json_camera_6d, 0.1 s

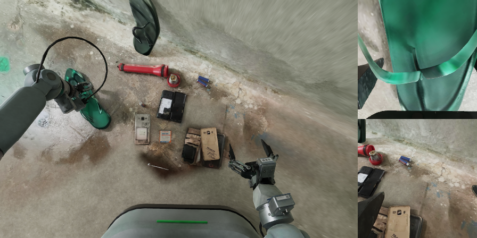R 212 72 664, -11 -74 67, 99 -13 1, 101. L -422 -108 923, -4 -2 100, -86 51 -3, 100. Camera 908, -2 -11 -99
{"right": {"position": [0.212, 0.072, 0.664], "rotation": [-0.082, -0.663, -0.744, 0.991, -0.135, 0.011], "gripper": 0.101}, "left": {"position": [-0.422, -0.108, 0.923], "rotation": [0.511, 0.859, 0.037, -0.859, 0.511, -0.025], "gripper": 0.100}}

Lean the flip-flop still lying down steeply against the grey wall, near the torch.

{"right": {"position": [0.212, 0.072, 0.664], "rotation": [-0.082, -0.663, -0.744, 0.991, -0.135, 0.011], "gripper": 0.101}, "left": {"position": [-0.425, -0.105, 0.923], "rotation": [0.509, 0.860, 0.034, -0.859, 0.510, -0.037], "gripper": 0.085}}
